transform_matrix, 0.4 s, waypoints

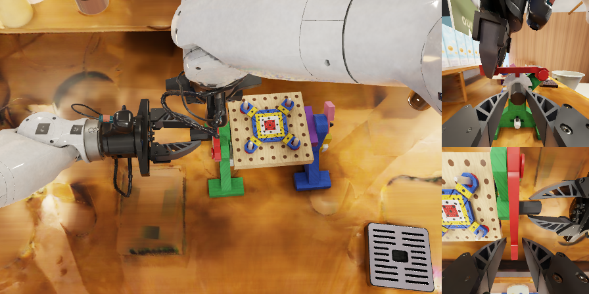R 477 40 171, 25 2 -97, -4 100 1, 30. L 422 76 126, 4 -100 -2, -100 -4 0, 41. Camera 94 39 784, 42 -1 -91, -4 -100 0
right matrix: -0.968 -0.041 0.248 0.477 -0.038 0.999 0.018 0.040 -0.249 0.008 -0.969 0.171; gripper: 0.030
left matrix: 0.005 -0.999 0.044 0.422 -0.024 -0.045 -0.999 0.076 1.000 0.004 -0.024 0.126; gripper: 0.041

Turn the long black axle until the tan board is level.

right matrix: -0.968 -0.041 0.248 0.477 -0.040 0.999 0.011 0.040 -0.248 0.001 -0.969 0.170; gripper: 0.014
left matrix: 0.005 -0.999 0.043 0.421 -0.024 -0.043 -0.999 0.075 1.000 0.004 -0.024 0.127; gripper: 0.024
